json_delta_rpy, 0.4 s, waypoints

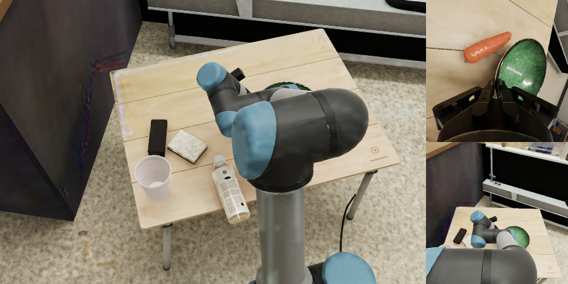R 554 -40 73, -1 -54 -84, -1 -84 54, 8. Camera -150 356 1171, 51 -18 -84, -33 -94 0

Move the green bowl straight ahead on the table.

{"arm": {"position": {"x": 3.0, "y": 28.6, "z": 2.1}, "rotation": {"roll": 0.0, "pitch": -0.5, "yaw": -18.6}, "grip": 0.00}}
